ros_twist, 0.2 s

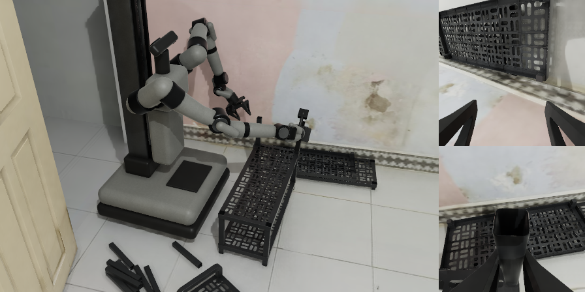R 523 293 351, -2 88 -47, 100 -1 -6, 21. L 202 459 284, 58 3 -81, -81 -3 -58, 66. Camera 732 -1462 1451, -27 78 -56, 94 33 0

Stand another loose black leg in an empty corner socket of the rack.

right_twist: {linear: {x: -0.012, y: 0.001, z: -0.013}, angular: {x: 0.07, y: -0.12, z: -0.04}}
right_gripper: {position: 0.009}
left_twist: {linear: {x: 0.000, y: 0.000, z: 0.000}, angular: {x: 0.00, y: 0.00, z: 0.00}}
left_gripper: {position: 0.066}
